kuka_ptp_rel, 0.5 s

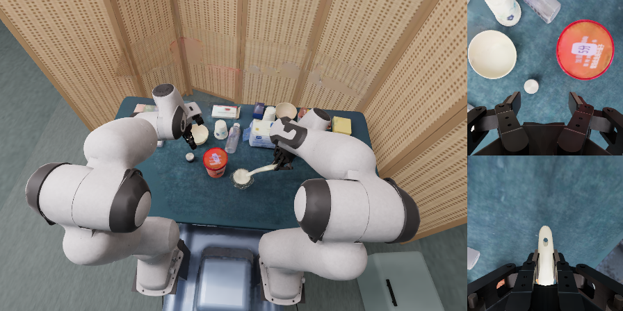R joints 10 -14 -13 -154 21 131 7, 366 -209 165, -12 32 -94, -93 -35 0, 16. L joints 3 -15 -12 -149 -15 139 15, 433 165 212, 7 -13 -99, -84 -54 1, 62. Camera -160 -39 1131, 50 1 -86, 6 -100 2

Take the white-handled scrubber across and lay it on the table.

R: PTP_REL {A1 -3.84, A2 6.66, A3 -5.44, A4 3.02, A5 -0.67, A6 0.85, A7 -9.56}
R: GRIP(0.2)
L: PTP_REL {A1 2.44, A2 11.29, A3 -0.02, A4 2.56, A5 7.44, A6 6.94, A7 -6.62}
